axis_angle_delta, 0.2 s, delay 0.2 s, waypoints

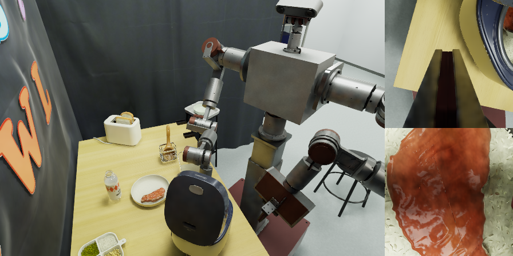R 512 -7 110, 28 13 -95, 62 -78 7, 74. L 479 238 354, 23 -25 -94, -10 -97 24, 0. Base. Camera 951 409 1010, -57 -60 -56, -72 69 0

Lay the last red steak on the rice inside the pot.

right position: -2.1 2.5 7.6; rotation: 0.39 -0.40 0.83 0.5; gripper: 7.4
left position: 0.0 -0.1 0.0; rotation: 0.76 -0.21 0.61 0.2
base: 0.0 0.0 0.0
